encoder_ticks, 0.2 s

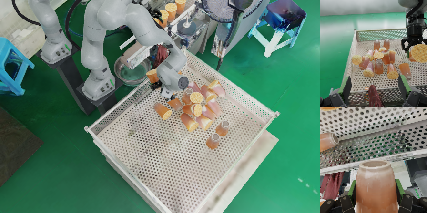R joints -46 18 -23 -135 28 111 17, 192 -510 67, 11 64 -76, -97 25 7, 69. L joints -15 24 -20 -118 -94 124 139, 447 -298 224, -14 -95 -27, -99 14 2, 88. Camera -459 -1096 1399, 36 30 -88, 65 -76 0
1522,2253,1790,514,2366,3308,2240,69,1879,2319,1825,707,982,3458,3634,88

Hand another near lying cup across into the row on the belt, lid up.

1536,2238,1808,541,2388,3241,2287,28,1873,2346,1825,729,1015,3440,3637,88
